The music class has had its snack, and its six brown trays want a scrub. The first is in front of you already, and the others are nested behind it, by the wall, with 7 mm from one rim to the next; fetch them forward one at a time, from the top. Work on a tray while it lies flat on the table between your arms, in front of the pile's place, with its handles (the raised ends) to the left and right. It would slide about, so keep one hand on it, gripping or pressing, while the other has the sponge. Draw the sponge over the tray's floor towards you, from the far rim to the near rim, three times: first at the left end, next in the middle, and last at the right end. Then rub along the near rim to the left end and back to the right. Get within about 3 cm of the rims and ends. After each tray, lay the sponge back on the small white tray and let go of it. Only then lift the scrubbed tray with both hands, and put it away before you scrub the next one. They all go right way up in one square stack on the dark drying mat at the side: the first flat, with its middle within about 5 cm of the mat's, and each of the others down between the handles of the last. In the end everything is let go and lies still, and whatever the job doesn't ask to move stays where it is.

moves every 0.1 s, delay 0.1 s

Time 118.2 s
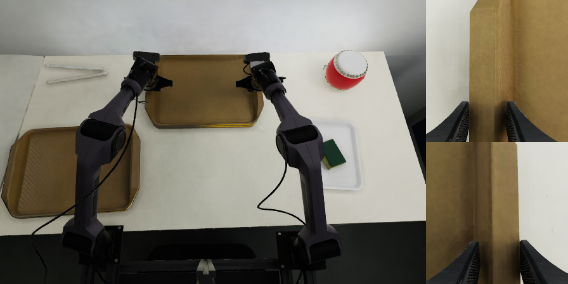C569 R545722396510591540599488503032 L444722392487592537599513502032

R501499500500500500469 L500499500500500500470
R501494500 L501494500
R501489500 L501489500
R501473500 L500473500
R501458499 L500458500
R501463499 L500463500
R500473499 L500473499
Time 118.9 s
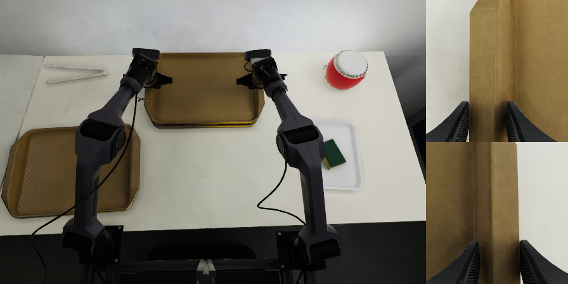C569 R545715396510591539599488503032 L444716392487592536599513502032

R500485500 L500485499
R500491500 L500491499
R500492500 L500491499
R500492500 L500491500
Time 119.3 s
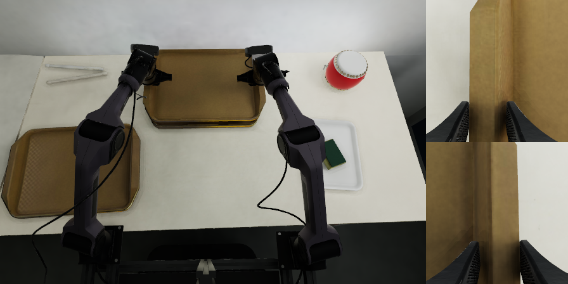C569 R546713396510591539599487503032 L444714392487592536599513502032

R499493500 L500492500
R500494500 L500493501
R500495500 L500495501
R500497500 L500497500
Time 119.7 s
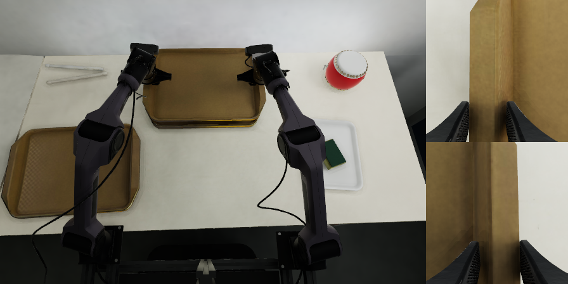C569 R545712396510591539599488503032 L444712392487592536599513502032

hold
hold
hold
hold
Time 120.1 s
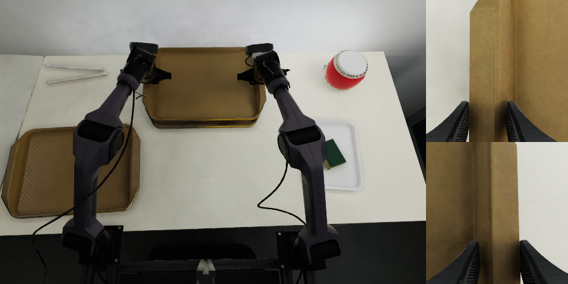C569 R545712396510591540599488503032 L444712391487592536599513502032

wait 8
R502502487 L502503487
R505504473 L504505473
R506504464 L505504465
R506502463 L505502463
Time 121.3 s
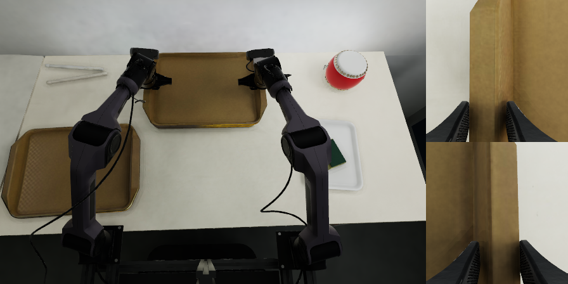C569 R547713388510592538599488503032 L445713383487593535599513502032

R506501463 L506501463
R506502463 L505501463
R506502462 L505502463
R506503462 L505502462
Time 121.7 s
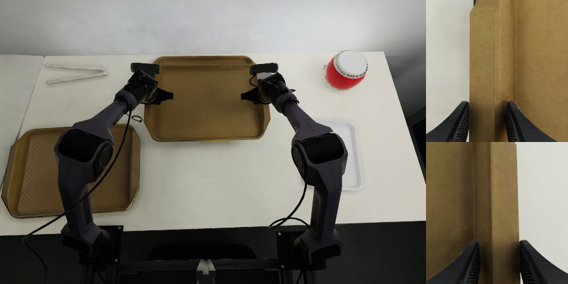C569 R548713374510591540599488503032 L447713370487592536599513502032

R506504461 L505503462
R506504461 L505503462499500501490
R506504461 L505503461
R506505461499500499490 L504504460
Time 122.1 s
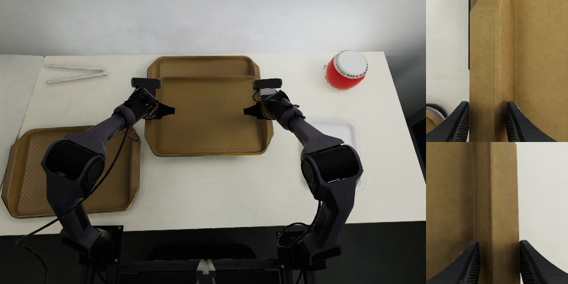C569 R550713360510591540599488502032 L448713357487592537599513502032

R506505461 L504505459
R507505460 L504505459
R508505459 L504505459
R508506458 L503505458
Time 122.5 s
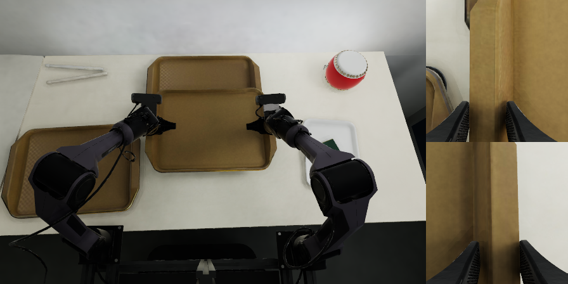C569 R552713347510591541599488503032 L450714343487592537599512503031

R507506458 L503505458
R507506458 L503505458
R508506458 L503505459
R508506457 L504505459
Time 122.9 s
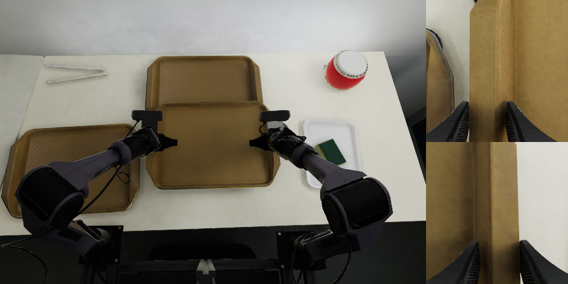C569 R554713333510591541599488503032 L452714329488592538599512503031

R508506457 L503505458
R507506457 L502505457
R507507457 L501505457498500503490
R507507457 L501505457498499503490
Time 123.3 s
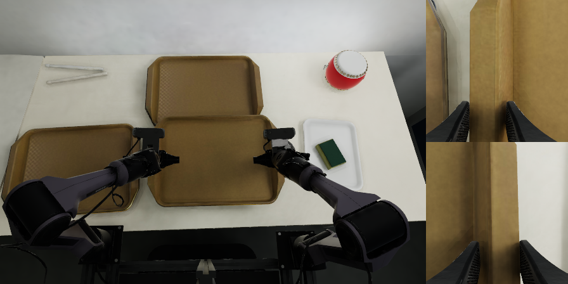C569 R556714320510590542599488503032 L454715316489592538599511502031

R506516467 L500514467498499503490
R505523478 L498522477498499503490
R503521487 L497521486499500503490
R503521494497500498490 L496522493498500503490
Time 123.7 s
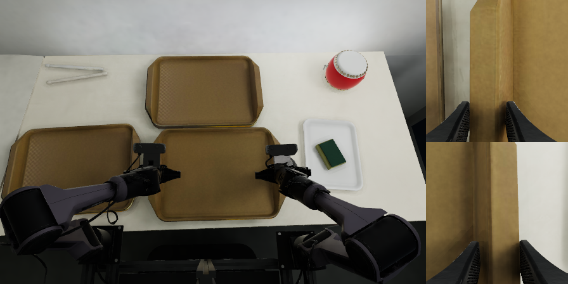C569 R557718311509590543599489503032 L455718307489592538599511503031

R502521498497500498490 L496522498498500503490
R501521499497501498490 L496521500498500504490
R502519499498500498490 L496518501499500504490
R502516499498501498490 L496516501499501504490
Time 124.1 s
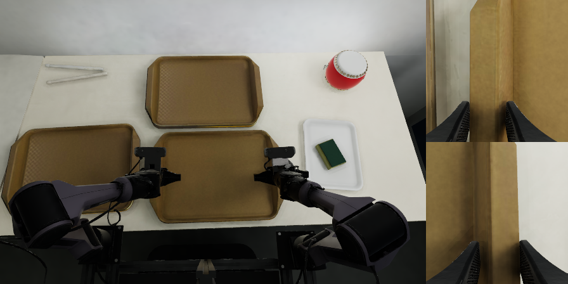C569 R557723312509590542599489503031 L455723307489592538599511503031

R501515499 L496515501499501503490
R501514499498500498490 L495514500498501503490
R501514498 L496514500498500503490
R502514497 L496514499498500503490
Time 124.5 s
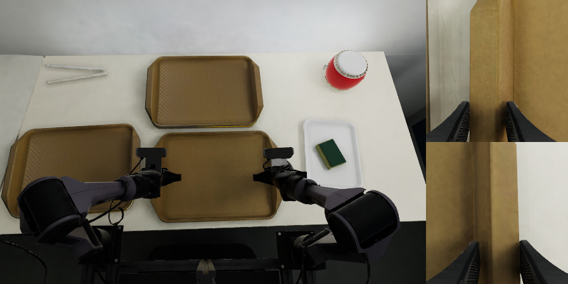C569 R556726313509590542599489503031 L454726308489592538599511503031

R502511497498500498531 L497512498498500503532
R502508497498500498531 L496509497498500503532
R502506497498500498525 L496507497499500503526
R503507497498501498506 L496507497498500503506
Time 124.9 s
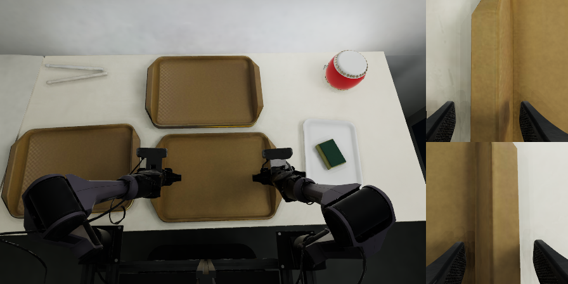C569 R556727313508590542599490504061 L454727309489592538599511502061

R503507497498501497500 L496507497498500503500
R504506497498501497500 L496507496498500503500
R504504498499501498500 L497505497
R503502499 L498503497
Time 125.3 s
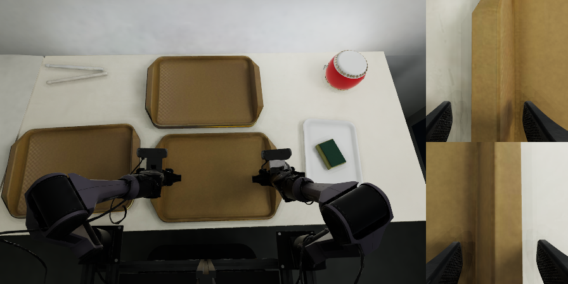C569 R556728312509591541599489505061 L454728308487592537599513502062

R503501500 L498502498
R502501500 L498501499
hold
hold
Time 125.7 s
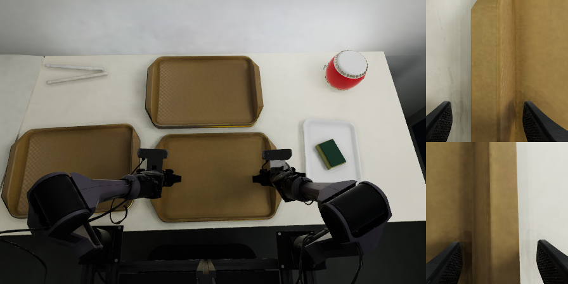C569 R557728312510591541599488503061 L454729308487592537599513502062

hold
hold
R501488499 L500494500
R500486499 L500494500
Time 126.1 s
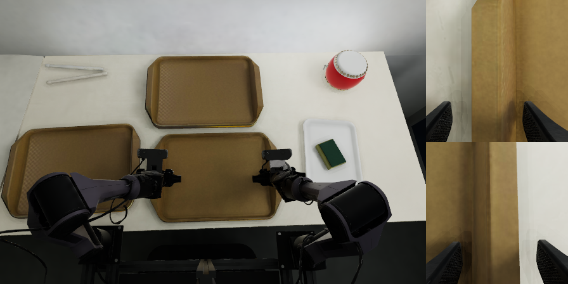C569 R557728312510591541599487504061 L454729308487592537599514502062

R500474500 L502488500
R510473505499499501505 L505486502
R522475509498496502505 L507485503
R529484509497494503507 L508488504500500496495
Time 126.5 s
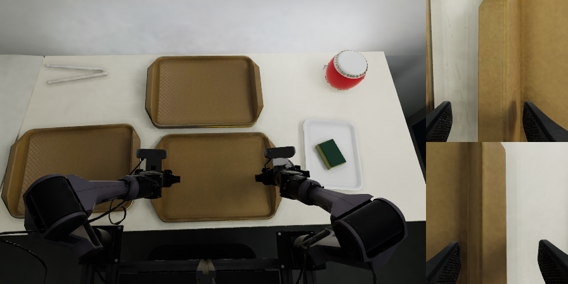C569 R561721312511592538599486505065 L453727307485592536599515502062

R520489509499494503505 L507491504500500496495
R519491512500494504500 L507493504500500495500
R512491514502496504500 L506494505500500495500
R520489517503494504500 L507494506500500493494
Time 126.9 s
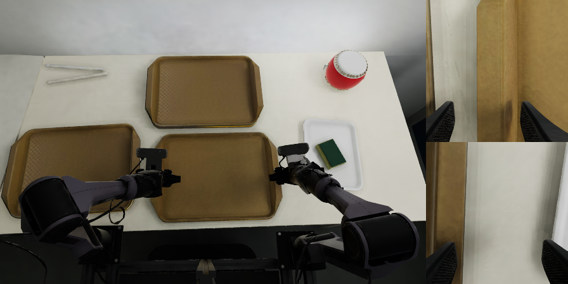C569 R569720311507595531599489511070 L453726307486593534599514502057

R529489519502494504500 L509495505500500492494
R537489520501492503509 L510495505499500490492
R539490518500492503509 L509496505499500490494
R539492516499492502508 L507496504499501490500
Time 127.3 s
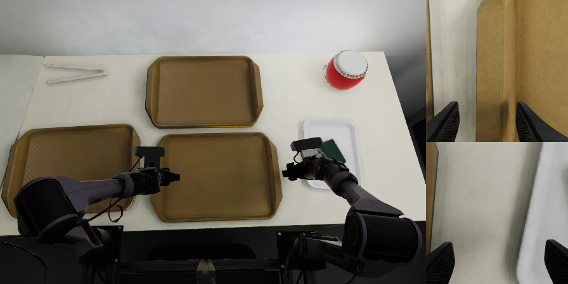C569 R580718315501595530598493518078 L454725307491594532600508503047

R540492515499492502505 L505497503499501491500
R541492515498492502507 L504497503498501491500
R542492515498492502505 L504497503498501491500
R539493514499493501506 L504496503499501491500
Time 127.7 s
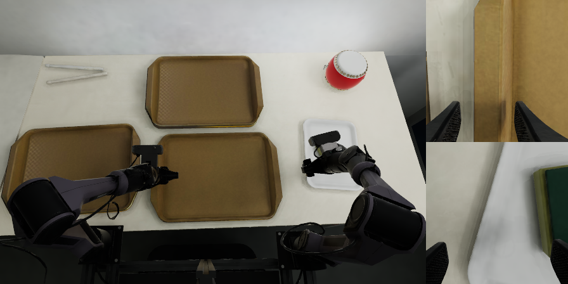C569 R593717318495596526596498527087 L454725307498596528600502503047

R535494512499494501500 L504496503500501492500
R529494510499496501500 L504496504500500493500
R519495507 L504495504501500494500
R517495506501498500505 L504495505501500495500
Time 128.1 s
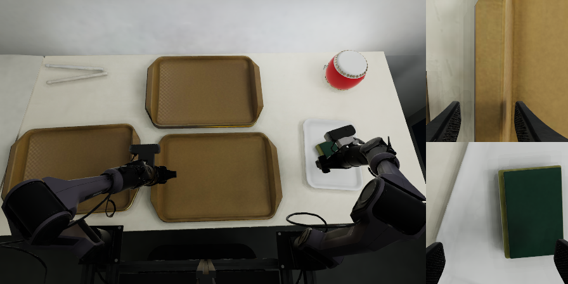C569 R602715321492597523595501531091 L454726307502597526600497503047

R516496506501497499505 L503495505502501495500
R517496507501497499500 L503496505502501495500
R516496506 L504496504502501495500
R515496506501498499500 L504495504502500495500
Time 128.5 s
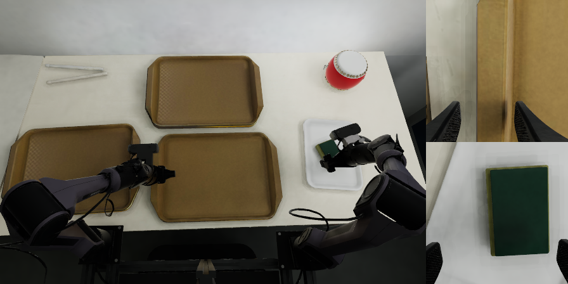C569 R606715321490597522594502534095 L453726307504597525600495503047

R514496505 L504495505502500495500
R513496505500498499500 L504495505502500496500
R513496505 L504495505502501496500
R511496505 L503496504501500497500
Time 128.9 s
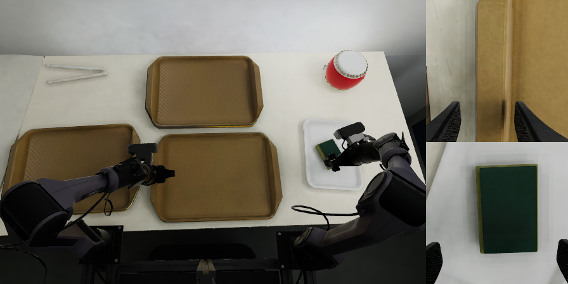C569 R608715322489597521593503536095 L454725307507597525600492503047

R508497504 L502498503
R506497504 L501499502
R506497504 L501499502
R506497504 L501499502
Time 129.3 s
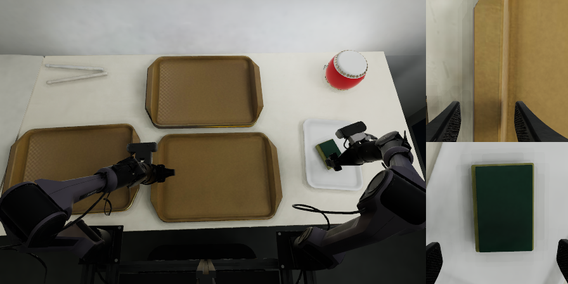C569 R609715322489597520593503536095 L454725308508596525600491503047

R506497504
R504498503
R503499502
R502499502
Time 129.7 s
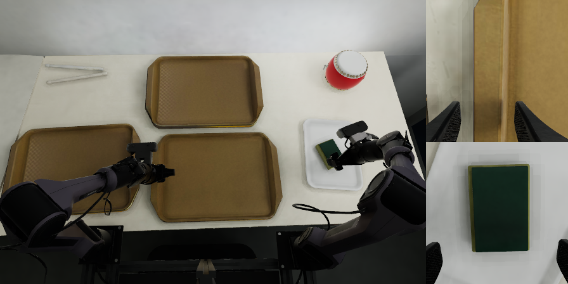C569 R610714323490597521593502536095 L454725308508596525599490503047

R502499501
hold
hold
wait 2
R501513501500500500488 L500506499
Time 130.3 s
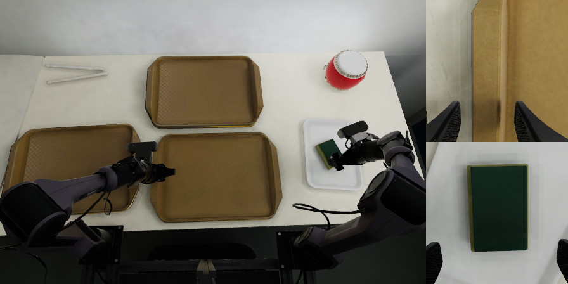C569 R610714323490597521593502536095 L454725308509596525599490503047

R502527502500500500488 L500512499
R501538501501500500494 L500511499
R498543499 L498509497
R497529499 L496507496
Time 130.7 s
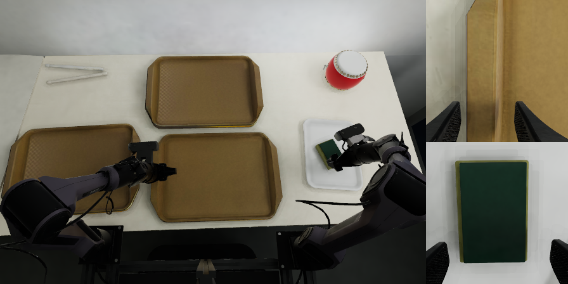C569 R611724323490597521593501538084 L455726309510596527599488504047

R498515499 L496506495
R498505499 L496506495
R497503498 L496506495
R496503497 L496505495
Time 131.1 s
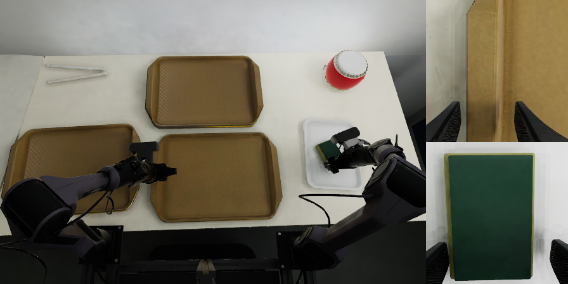C569 R612727324491597522593500538084 L455727309509596526599489504047

R496503497 L498503497
R497503498
R498502499
R499501499499500500460 L500500500500501500460
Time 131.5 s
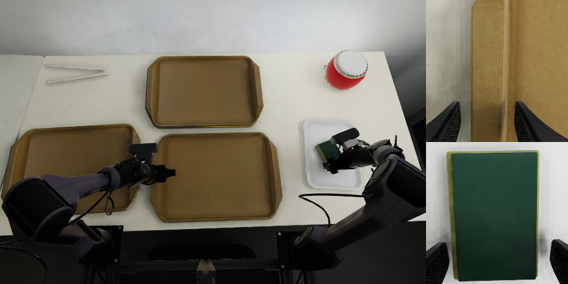C569 R611728323490597522593501537084 L454727308509596525599490504047

R499500500499500500460 L500500500500501500460
R499500500500500500460 L500500500500501500470
R500500500500500500460 L500500500500500500474
R500500499500500500460 L500500500500500500474
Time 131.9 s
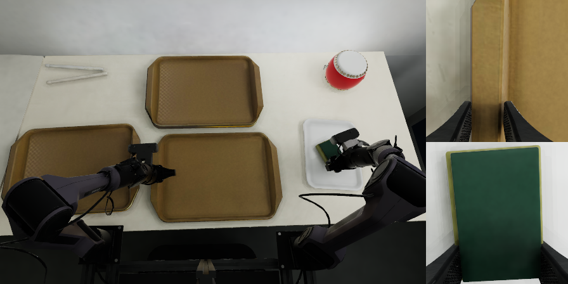C569 R611728323490597522593501536056 L454727308509596525599490504027

R500500500500500500460 L500500500500500500474
R499486500500499500490 L500501500
R498472500 L500503500
R484472501500494500490 L500503500
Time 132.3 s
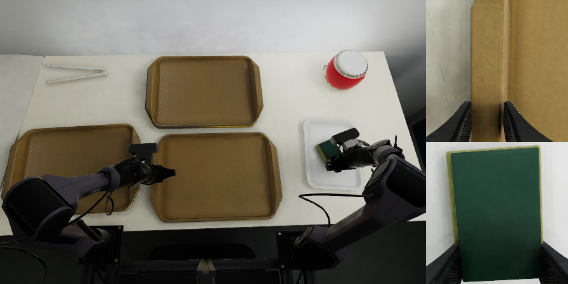C569 R610726323490597522593502536056 L454727308509596525599490504027

R471477503500490499490 L500502500
R462485504500488499490 L500502500
R457490502500488500490 L500502500
R457492500500488500490 L500502500
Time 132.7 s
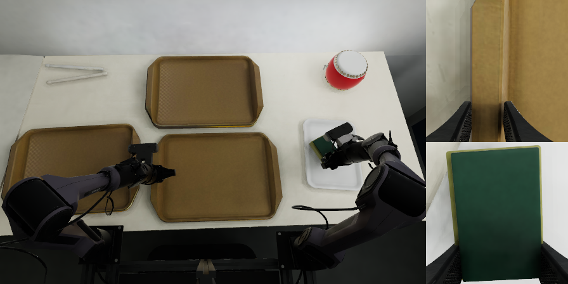C569 R600720324488597520588501547056 L454727308509596526599490504027

R457493501500488500490 L500502500
R457492502501489500490 L500502500
R458492502501489500490 L500502500
R458492502501489500490 L500502500
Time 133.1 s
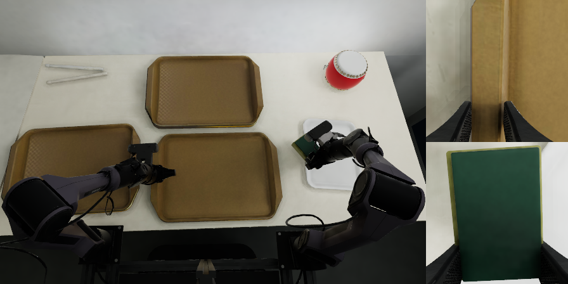C569 R585719325485597518581502558056 L454727308509596526599490504027

R458492503501489500490 L500502500
R458493503501489500490 L500502500
R459494502501489500490 L500503499
R459495502501489500490 L500502500
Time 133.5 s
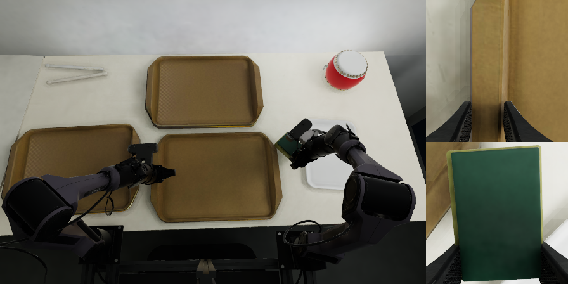C569 R571718326482597516573502568056 L454727308509596526599490504027

R458495502501489500490 L500502500
R458495504501489499490 L500502500
R458494505502488499490 L500502500
R458494507502489500490 L500502499
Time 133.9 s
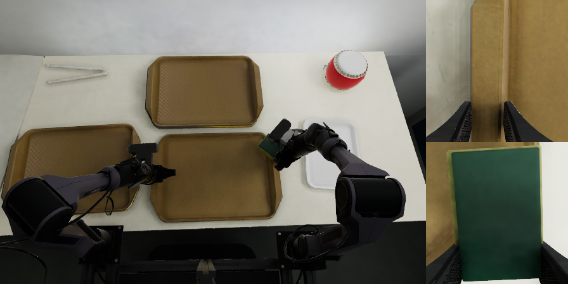C569 R557718326481597513563503577056 L454727308509596526599490504027

R458496507501489500490 L500502499
R458497506501489500490 L500503500
R458497505501489500490 L500502500
R458498505501488500490 L500502500
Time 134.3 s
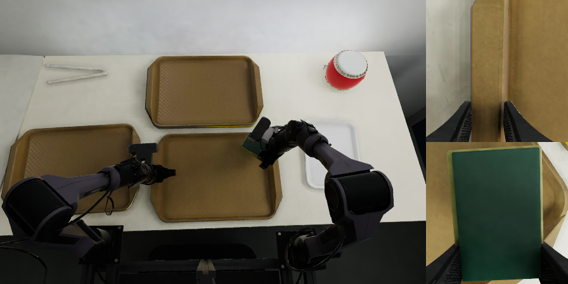C569 R543717328479597511553501585056 L454727308509596526599490503027

R457498505501488500490 L500502500
R457499504500488500490 L500502500
R457499503500489500490 L500502500
R457499503500489500490 L500502500
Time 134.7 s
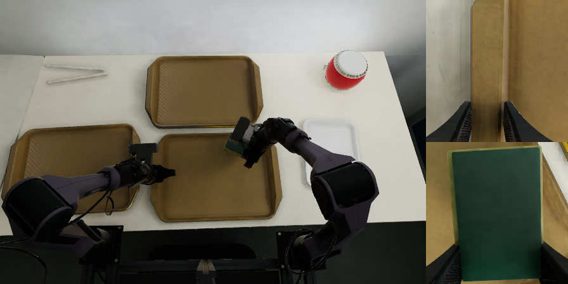C569 R528718329478597509541501591056 L454727308509596526599490503027

R457499504500489500490 L500502500
R457498504500488500490 L500502499
R457498503500488500490 L500502499
R457498503501488500490 L500502500
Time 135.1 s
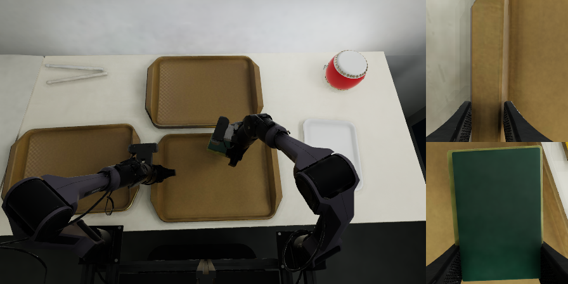C569 R514719331477597506529501596056 L454727308509596526599490503027

R458498503501489500490 L500502500
R458498503500489500490 L500502500
R458498503500488500490 L500502500
R457498502500488500490 L500502500
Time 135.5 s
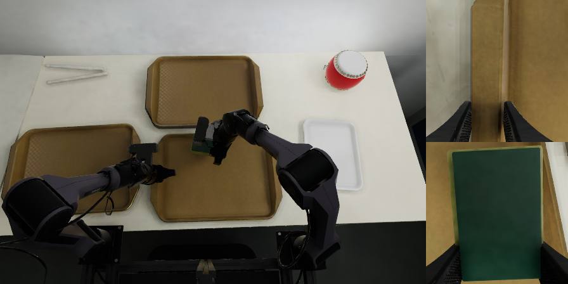C569 R500720332476597503516501599056 L454727308509596526599490503027

R457498502501488500490 L500502499
R472497501501492500490 L500502499
R475497502500492500490 L500502500
R476498502500492500490 L499502500
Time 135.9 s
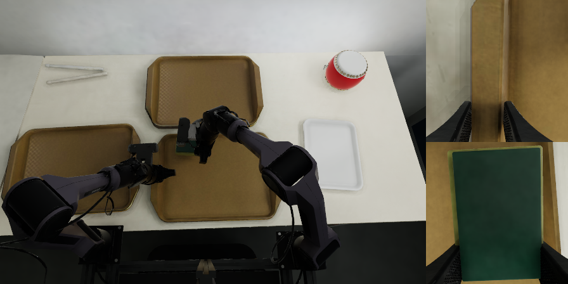C569 R488720332475597500506501600056 L454727308509596526599490503027

R475498503501492500490 L500502500
R482497501501493500490 L500502499
R488501501501495500490 L500502499
R494505501501496500490 L500502500
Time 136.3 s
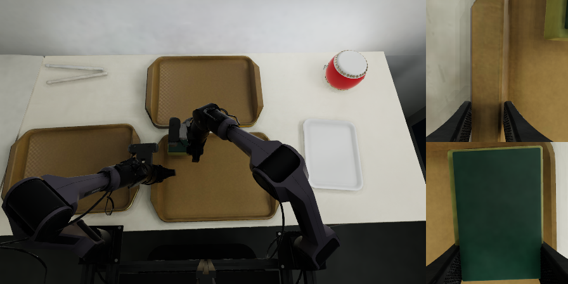C569 R482721333475597499500502600056 L454727308509596526599490503027

R495507502501497500490 L500502500
R495506502 L500502500
R494504503 L500502500
R493503505502498501490 L500502499
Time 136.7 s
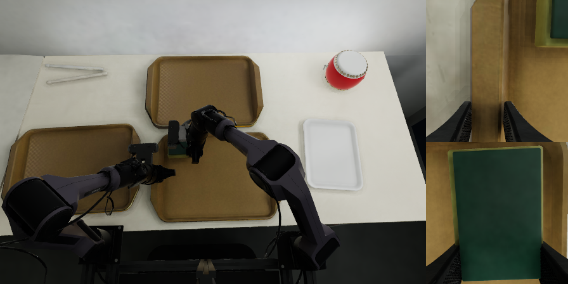C569 R483725332477597496499504600056 L454727308509596526599490503027

R493502505502498501490 L500502499
R494501505502498501490 L499502500
R494499505502498502490 L499502500
R495496504503498502490 L500502499
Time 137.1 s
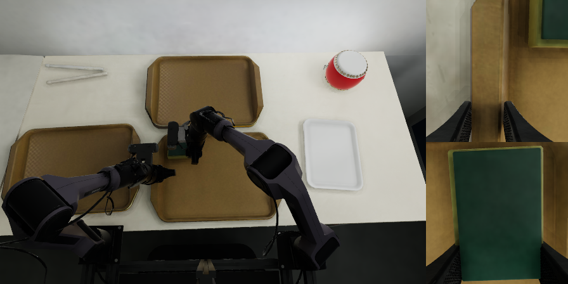C569 R482728333478597496498504600056 L454727308509596526599490503027

R495495505503498502490 L500502499
R495495504502499502490 L500502499
R496495503 L500502500
R496495503 L500502499
